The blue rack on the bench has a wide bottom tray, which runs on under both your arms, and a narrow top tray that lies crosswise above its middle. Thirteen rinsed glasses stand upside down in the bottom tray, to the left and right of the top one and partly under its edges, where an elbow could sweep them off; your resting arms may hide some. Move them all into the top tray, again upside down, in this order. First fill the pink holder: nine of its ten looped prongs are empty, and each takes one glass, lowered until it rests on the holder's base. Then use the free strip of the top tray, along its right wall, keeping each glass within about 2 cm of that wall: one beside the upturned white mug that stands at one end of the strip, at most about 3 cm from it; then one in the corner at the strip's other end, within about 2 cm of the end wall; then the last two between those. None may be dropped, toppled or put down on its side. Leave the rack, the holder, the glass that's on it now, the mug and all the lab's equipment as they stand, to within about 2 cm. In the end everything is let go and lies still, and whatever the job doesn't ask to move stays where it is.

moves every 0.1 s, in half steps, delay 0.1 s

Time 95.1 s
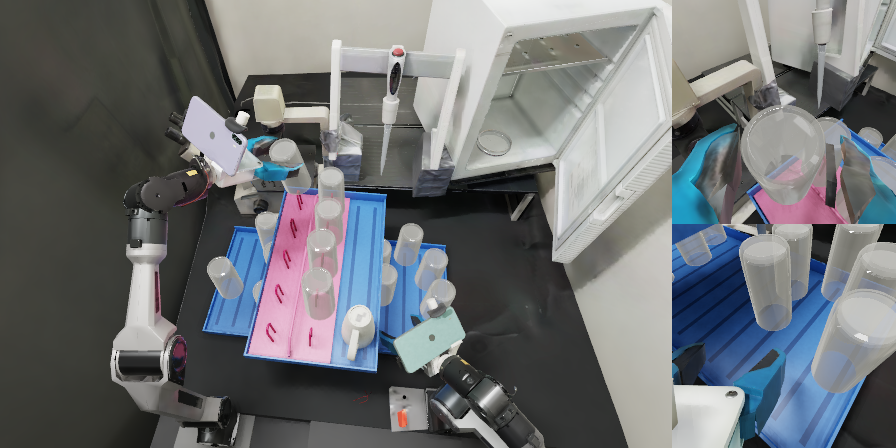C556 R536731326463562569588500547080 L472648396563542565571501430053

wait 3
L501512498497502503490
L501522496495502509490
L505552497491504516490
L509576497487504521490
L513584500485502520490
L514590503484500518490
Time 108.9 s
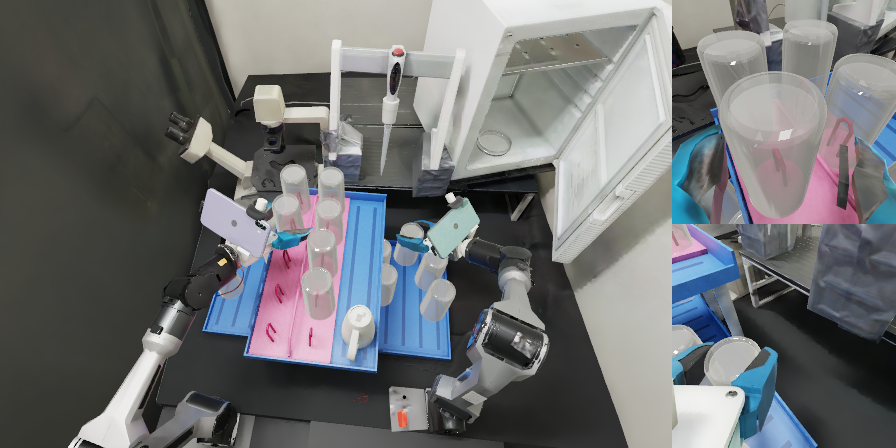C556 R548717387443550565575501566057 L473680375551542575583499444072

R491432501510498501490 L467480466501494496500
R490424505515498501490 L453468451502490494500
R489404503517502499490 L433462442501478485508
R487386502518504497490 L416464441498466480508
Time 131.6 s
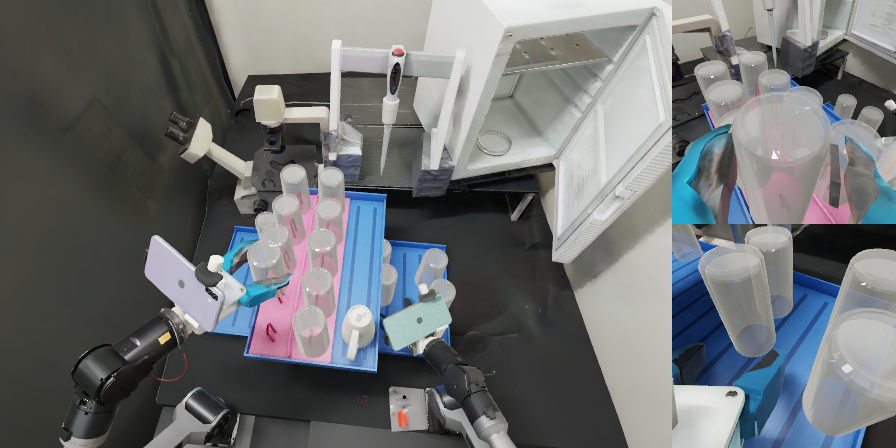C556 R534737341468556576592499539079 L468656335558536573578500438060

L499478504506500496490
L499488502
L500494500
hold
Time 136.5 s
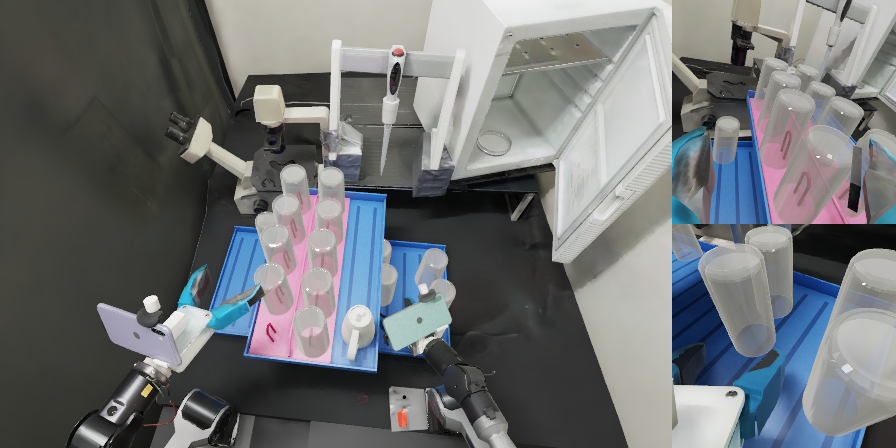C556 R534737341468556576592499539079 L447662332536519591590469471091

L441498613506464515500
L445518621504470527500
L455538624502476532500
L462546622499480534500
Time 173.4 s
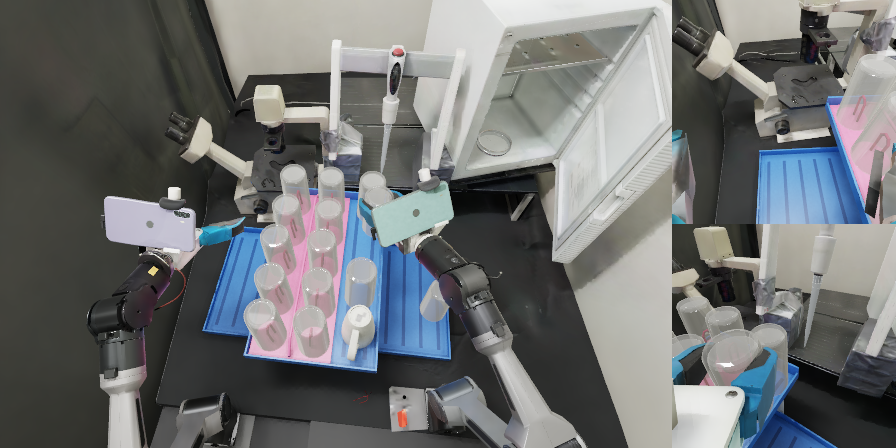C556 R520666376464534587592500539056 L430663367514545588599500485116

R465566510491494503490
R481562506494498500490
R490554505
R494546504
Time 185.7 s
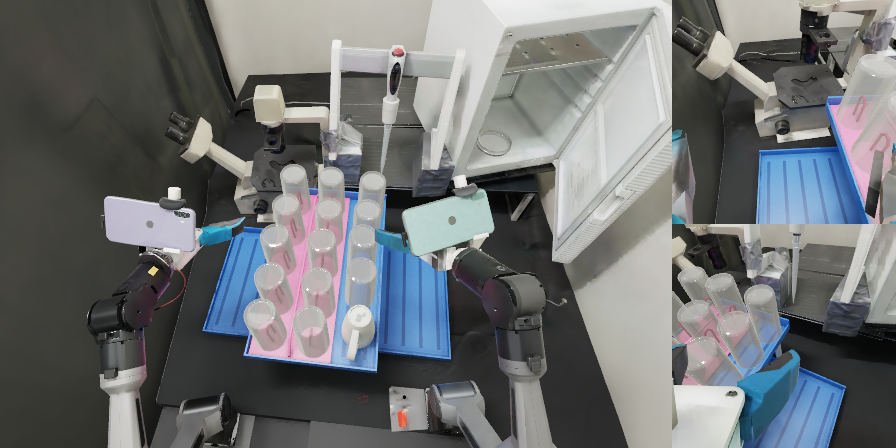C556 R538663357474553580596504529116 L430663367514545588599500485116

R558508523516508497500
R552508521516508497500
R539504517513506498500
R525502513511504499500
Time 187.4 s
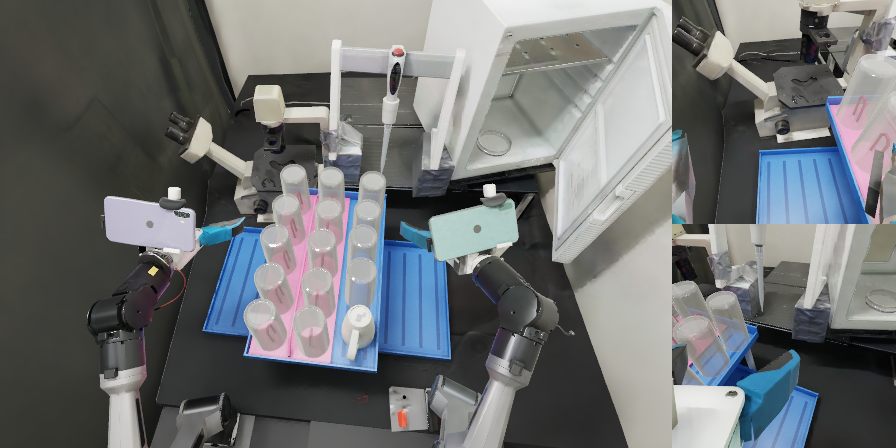C556 R550665361480545587597500522116 L430663367514545588599500485116

hold
hold
hold
hold
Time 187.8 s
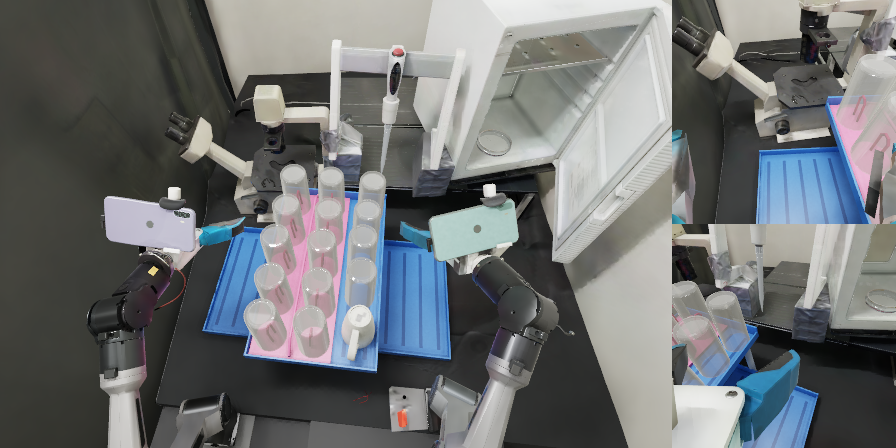C556 R550665361480545587597500522116 L430663367514545588599500485116

hold
hold
hold
hold
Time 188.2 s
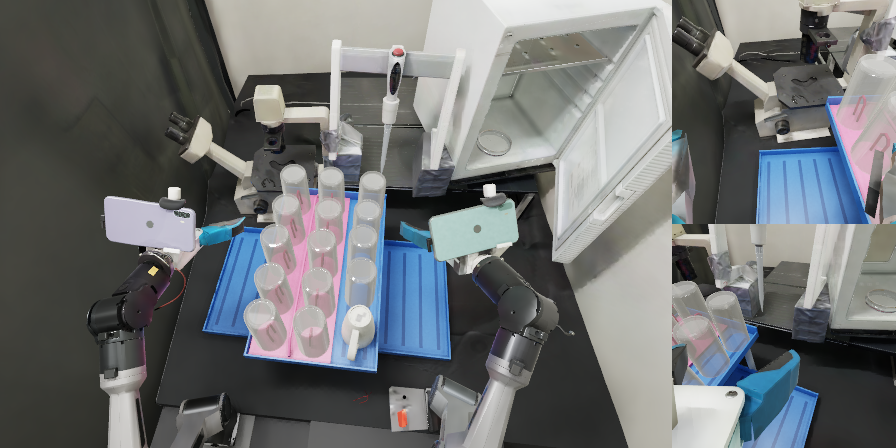C556 R550665361480545587597500522116 L430663367514545588599500485116

hold
hold
hold
hold
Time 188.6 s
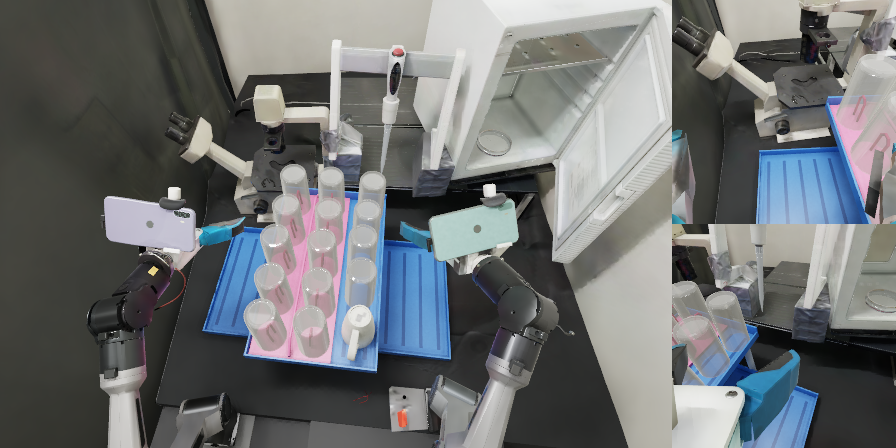C556 R550665361480545587597500522116 L430663367514545588599500485116

done
